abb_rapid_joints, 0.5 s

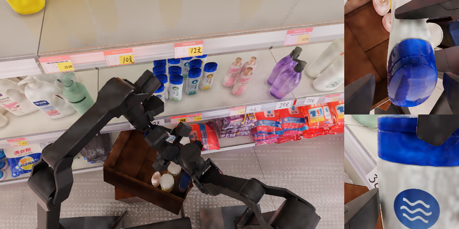R joints 42 94 26 53 2 -32, 316 -32 105, 74 62 -25, 65 -56 52, 51. L joints -41 125 126 -85 12 11, 311 -4 155, -5 -23 -97, -79 -59 18, 50. Camera 56 -58 781, 45 -3 -89, -6 -100 1
T_ROB_R: MoveAbsJ [42.2,94.2,26.5,53.2,2.2,-32.0], vmax, fine, tool0;
T_ROB_R: g_MoveTo 51.3;
T_ROB_L: MoveAbsJ [-40.7,124.7,126.0,-84.6,11.9,11.0], vmax, fine, tool0;
T_ROB_L: g_MoveTo 49.8;

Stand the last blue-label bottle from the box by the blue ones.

T_ROB_R: MoveAbsJ [35.7,95.0,25.8,58.4,-0.4,-26.1], vmax, fine, tool0;
T_ROB_R: g_MoveTo 40.4;
T_ROB_L: MoveAbsJ [-39.1,113.0,112.6,-84.7,10.2,12.8], vmax, fine, tool0;
T_ROB_L: g_MoveTo 49.3;
